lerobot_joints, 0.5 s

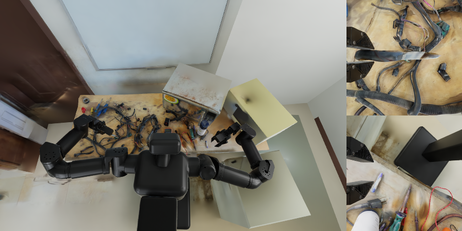R joints 47 -74 -38 -111 -1 -29 84, 257 -380 112, -13 30 -95, 81 58 8, 36. L joints -51 110 -68 -119 -10 -8 -57, 308 504 128, 16 8 -98, -90 42 -11, 23. Camera -163 -43 1329, 47 0 -88, 5 -100 2
{"right_j1.pos": 47.0, "right_j2.pos": -74.2, "right_j3.pos": -37.9, "right_j4.pos": -110.6, "right_j5.pos": -1.1, "right_j6.pos": -29.2, "right_j7.pos": 83.6, "right_grip.pos": 35, "left_j1.pos": -50.8, "left_j2.pos": 110.1, "left_j3.pos": -67.9, "left_j4.pos": -118.7, "left_j5.pos": -9.8, "left_j6.pos": -8.3, "left_j7.pos": -57.0, "left_grip.pos": 22}

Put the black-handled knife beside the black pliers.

{"right_j1.pos": 46.5, "right_j2.pos": -88.5, "right_j3.pos": -30.7, "right_j4.pos": -109.2, "right_j5.pos": 12.2, "right_j6.pos": -46.9, "right_j7.pos": 69.4, "right_grip.pos": 34, "left_j1.pos": -48.4, "left_j2.pos": 112.3, "left_j3.pos": -74.2, "left_j4.pos": -96.9, "left_j5.pos": -9.4, "left_j6.pos": -16.7, "left_j7.pos": -49.5, "left_grip.pos": 0}
